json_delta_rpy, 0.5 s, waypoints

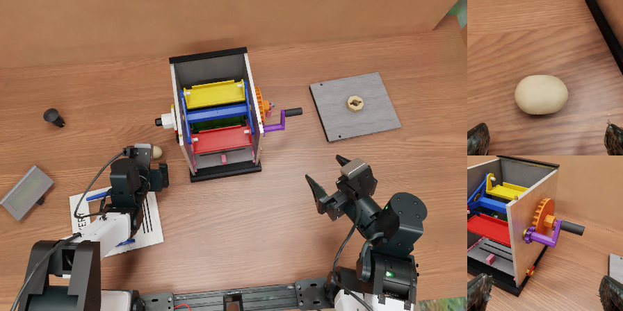R 246 -210 271, 87 41 -28, 45 -89 6, 69. L 373 202 54, 75 -12 -65, -15 -99 1, 78. Camera 54 -9 947, 34 -2 -94, -9 -100 -1

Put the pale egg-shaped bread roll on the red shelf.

{"right": {"position": {"x": -0.1, "y": 0.1, "z": -0.1}, "rotation": {"roll": 0.0, "pitch": 0.1, "yaw": 0.0}, "grip": 0.76}, "left": {"position": {"x": 46.3, "y": 1.4, "z": -32.9}, "rotation": {"roll": 0.2, "pitch": -0.5, "yaw": 2.1}, "grip": 0.86}}
